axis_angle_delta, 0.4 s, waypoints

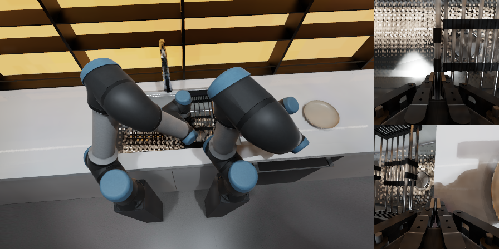R 340 -374 57, 27 41 -87, 4 -91 -41, 1. L 381 -36 -34, 0 0 -100, 1 -100 0, 8. Camera -197 -16 1027, 48 -3 -87, -7 -100 0

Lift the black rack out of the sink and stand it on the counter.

right position: 3.3 10.9 -1.8; rotation: 0.06 0.98 0.18 7.7; gripper: 0.0
left position: 0.0 0.0 0.0; rotation: -0.50 -0.23 0.84 0.1; gripper: 0.0
